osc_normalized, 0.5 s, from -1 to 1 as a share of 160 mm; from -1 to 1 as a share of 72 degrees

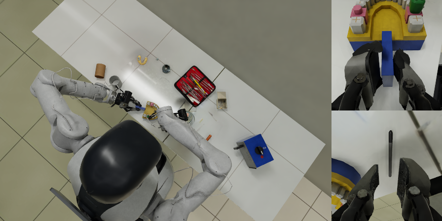R 305 15 36, 1 0 -100, -57 -82 -1, 23. L 285 198 30, 36 -90 -26, -93 -37 1, 13. Camera 172 -92 1348, 15 12 -98, 64 -77 0

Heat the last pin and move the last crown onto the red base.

[-0.007, 0.009, -0.161, 0.003, -0.003, 0.000, 1.00, 0.000, 0.000, 0.000, 0.000, 0.000, 0.000, 1.00]
